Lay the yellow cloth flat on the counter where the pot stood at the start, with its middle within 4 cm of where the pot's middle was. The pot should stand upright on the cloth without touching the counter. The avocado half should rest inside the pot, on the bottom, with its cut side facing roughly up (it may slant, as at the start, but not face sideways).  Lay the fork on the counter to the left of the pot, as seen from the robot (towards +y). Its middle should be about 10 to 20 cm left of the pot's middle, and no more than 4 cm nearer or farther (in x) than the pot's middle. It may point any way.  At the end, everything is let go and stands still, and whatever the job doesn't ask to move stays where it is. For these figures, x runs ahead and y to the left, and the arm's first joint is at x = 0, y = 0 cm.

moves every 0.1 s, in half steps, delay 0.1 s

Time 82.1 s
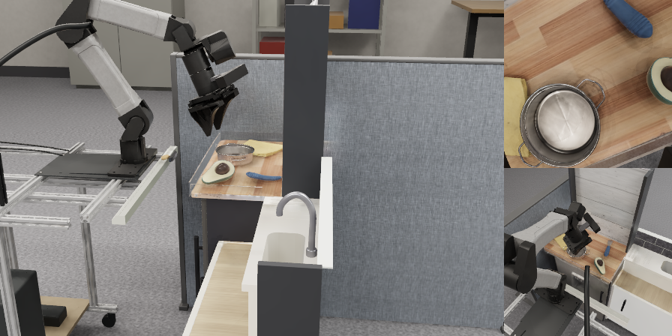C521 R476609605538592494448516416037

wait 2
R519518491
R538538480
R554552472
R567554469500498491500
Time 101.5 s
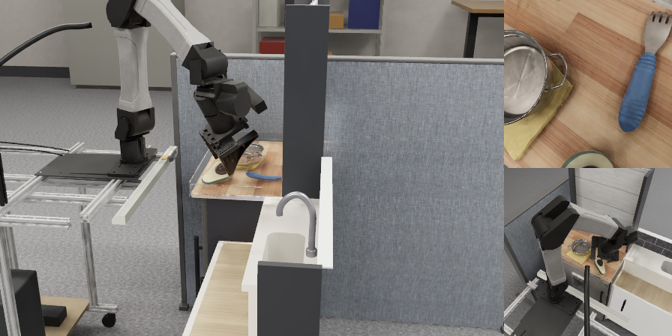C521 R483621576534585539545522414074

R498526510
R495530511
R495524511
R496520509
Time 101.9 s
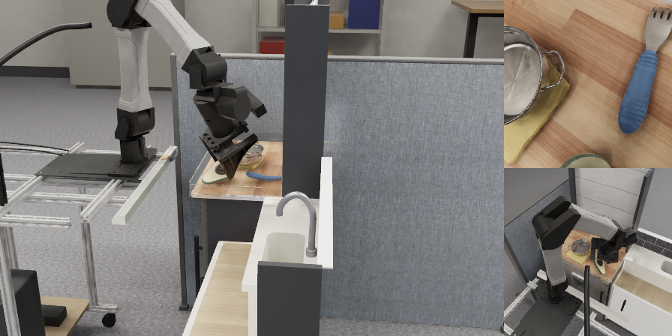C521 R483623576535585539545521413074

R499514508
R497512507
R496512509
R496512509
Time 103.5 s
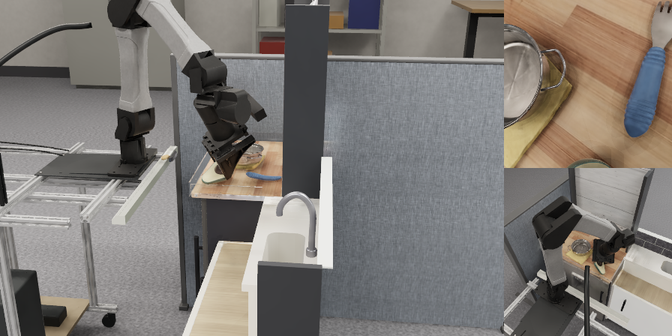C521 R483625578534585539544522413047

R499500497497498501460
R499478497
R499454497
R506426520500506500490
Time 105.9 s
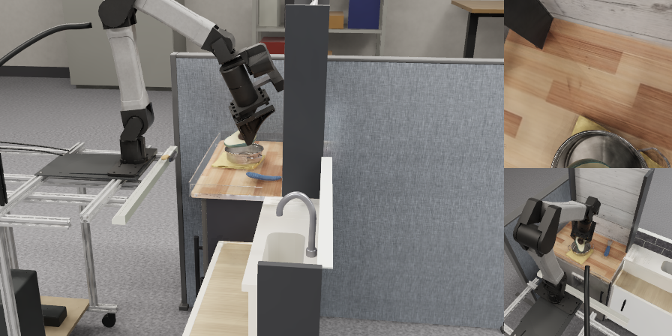C521 R497614609538588528522520405047

R519484502503504493490
R519486502503504493490
R517486501503504493490
R517486501503504493490
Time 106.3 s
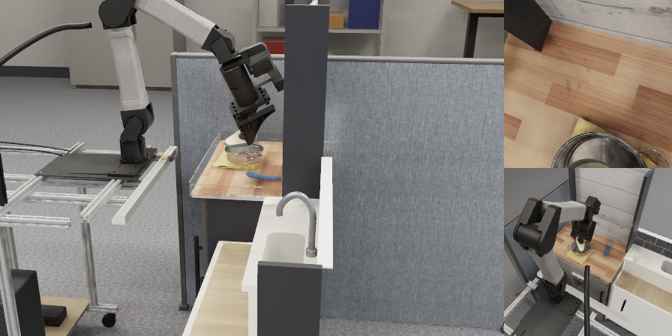C521 R497614609539588527521520404047

R513488501502502495490
R507490503
R503494503
hold
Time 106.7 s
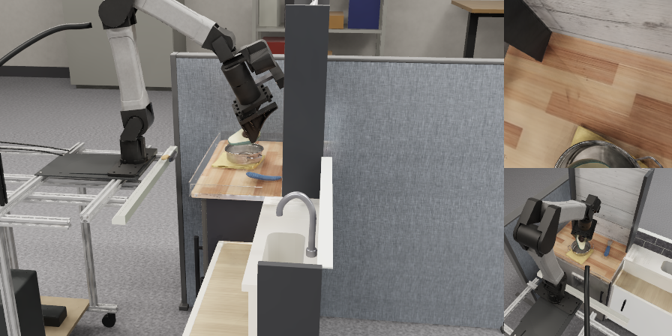C521 R499613609542587527521520404047

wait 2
R499514502
R497526501
R497530501
R490540502
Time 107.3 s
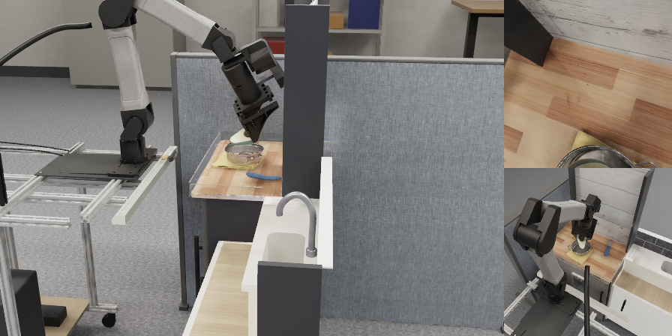C521 R500613609544586528521520404047

R488544503
R488544501501500507490
R487544500501500507490
R487538500
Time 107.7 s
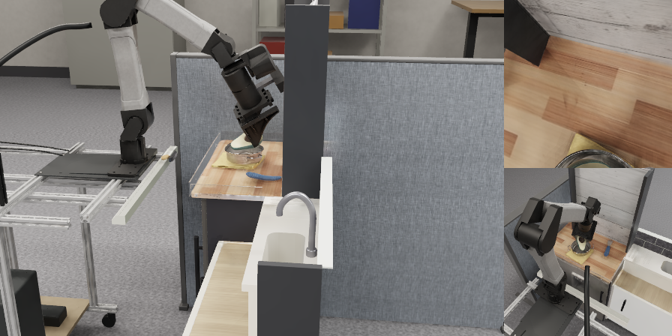C521 R501616609544585528521520404047

R486538502
R486538502499500506490
R487536500499500506490
R485532500501500507490
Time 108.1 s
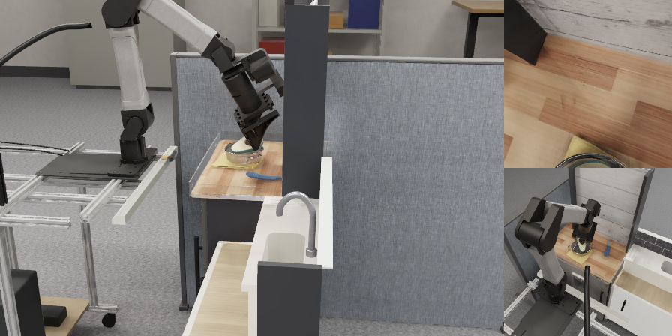C521 R501618609545585528521520404047

R485526500499500506490
R485524500501500507490
R482524501500500509490
R482524501500500509490
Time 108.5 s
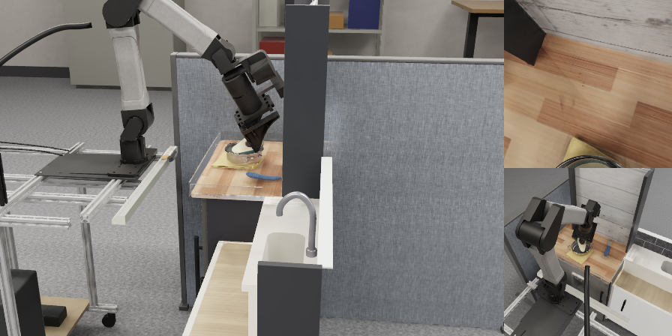C521 R501619609545585528521520404047

R484522501501498507490
R487516500
R496506500
hold
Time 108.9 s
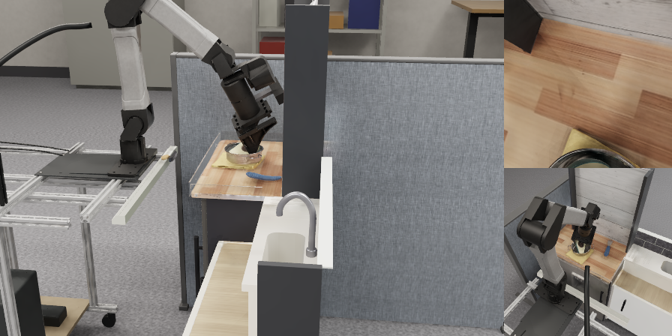C521 R499622610542586529521522405047

hold
hold
R501498498498500499514
R501498498498500499507
R501498498498500499507
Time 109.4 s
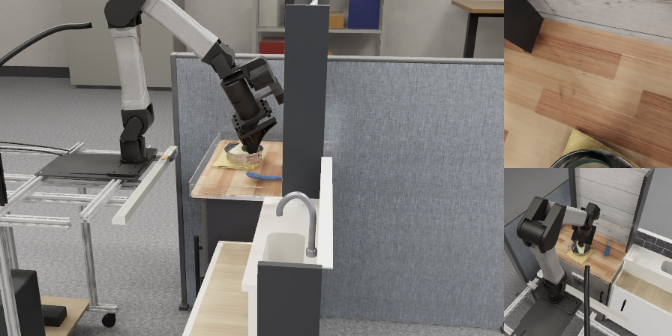C521 R499622610542586529521522405051

hold
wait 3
R501472498
R500448496
R489436471495502496500
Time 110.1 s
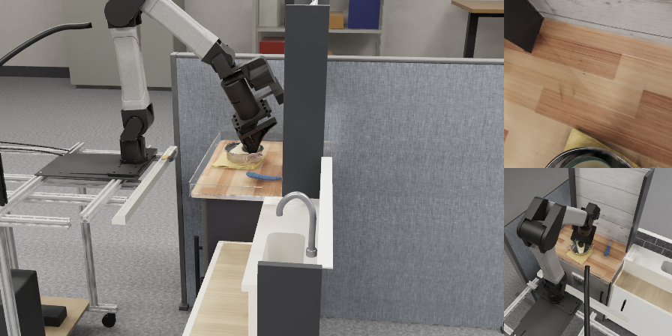C521 R499621610541586529521522405052

R481434445491504491500
R470452440490506493500
R466472434488504497495
R465486427486502496495
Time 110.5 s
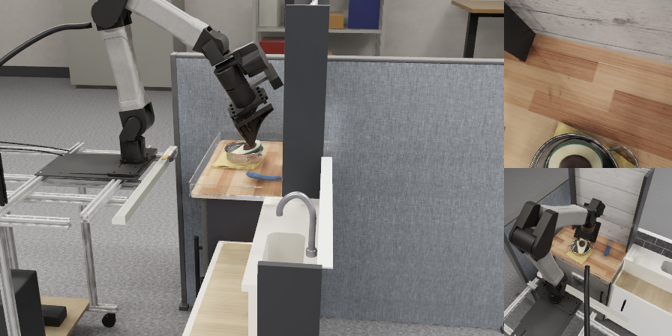C521 R498613602548584524519517403052

R467494428488502497500
R500500500500500500500
R500500500500500500500
R502502510
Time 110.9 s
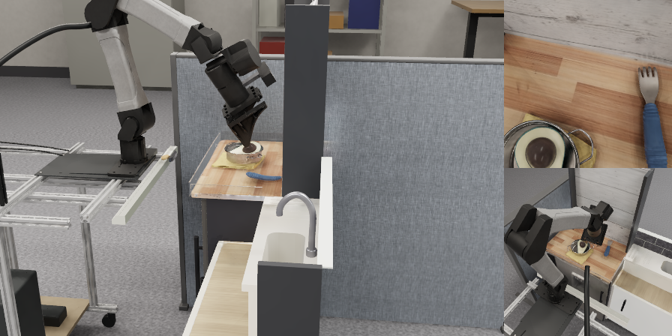C521 R496611593551584518517511402047

R501498489
R500498491
hold
hold
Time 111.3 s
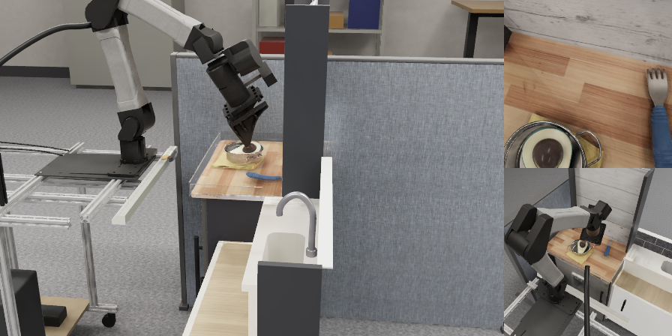C521 R496611594551584519517512402047

R512500479498504499494
R524500458495504496494
R538502436490504493500
R553498423487504490500
R553492432486500487500
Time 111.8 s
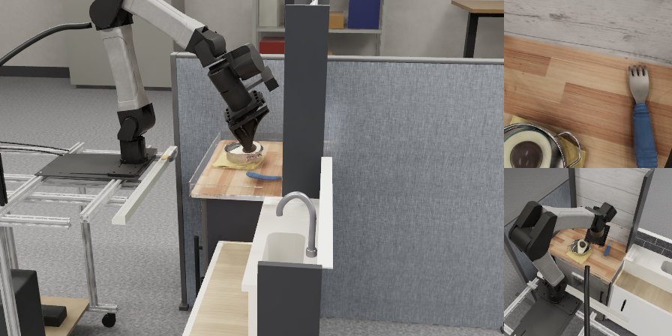C521 R498613587551585516513510401042

R556492431486500487500
R554492430483500488500
R542508447489500491500
R528520467491498491500
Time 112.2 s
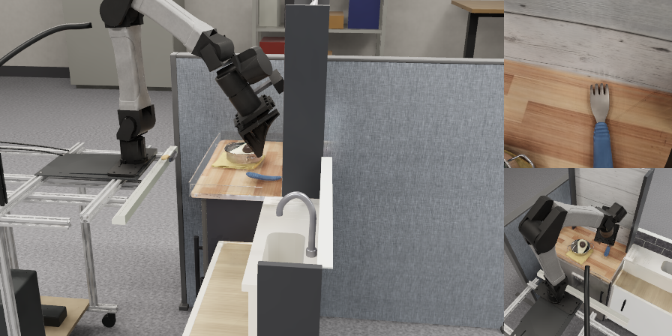C521 R505613577555583510511504401042

R516538485494498495500
R509548495
R501548498
R501544498
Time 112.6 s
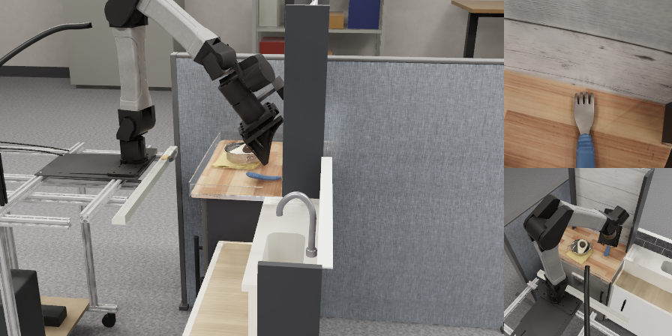C521 R507618574557582508512502401042

R505534498
R505532498
R501532498
R501528498
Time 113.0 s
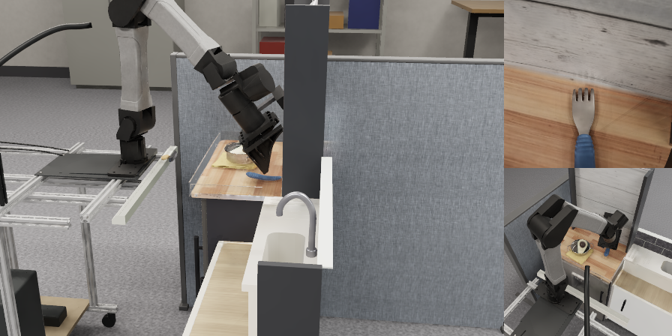C521 R507622574558581508512501401042

R500526500
R500528500
R497530501
R496524500
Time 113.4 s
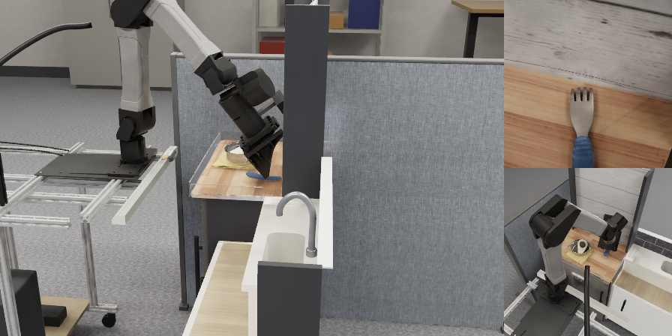C521 R508625574558581508512501401042

R496518500
R497512501
R497512501
R495512502
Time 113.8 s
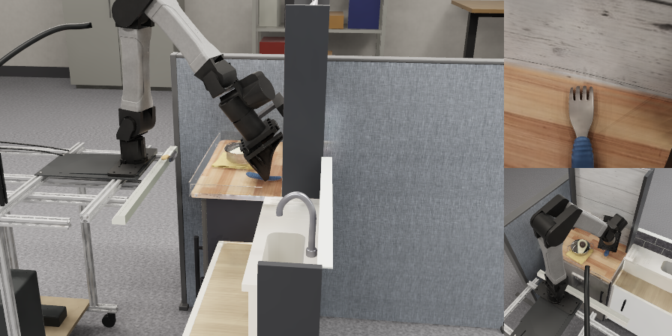C521 R508626574558581508512501401042

R495512502
R495512502
R495508502
R497504501
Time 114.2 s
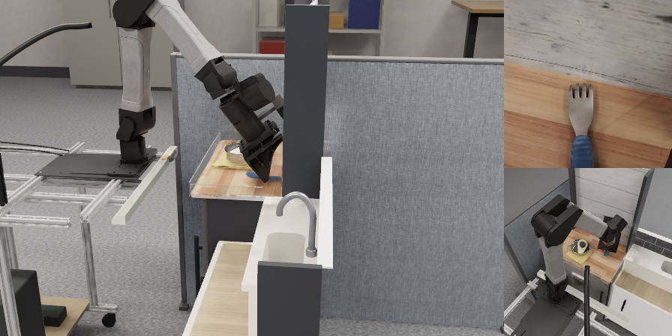C521 R507627574558581507512501401042

hold
hold
hold
R500498500500500500460
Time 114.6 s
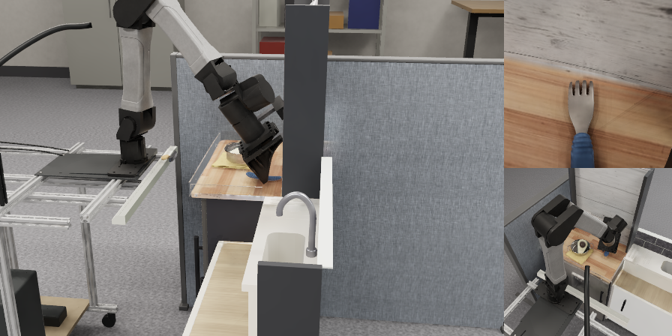C521 R507628574557582507512501401042

R500498500500500500460
R500498500500500500472
R500498500500500500481
R500498500500500500481
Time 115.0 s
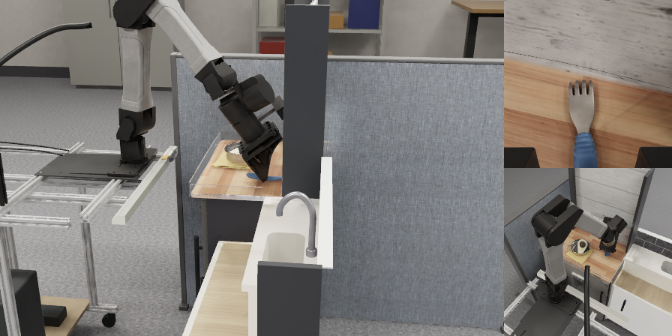C521 R507628574557582507512501401019

R500498500500500500481
R502486501
R500474500
R500446500
R503420499
R505424498
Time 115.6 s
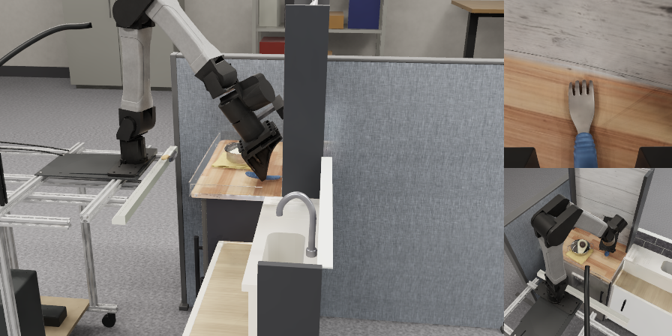C521 R506626574556583508512502401019

R505446498
R495476502
R491490505
R495488502
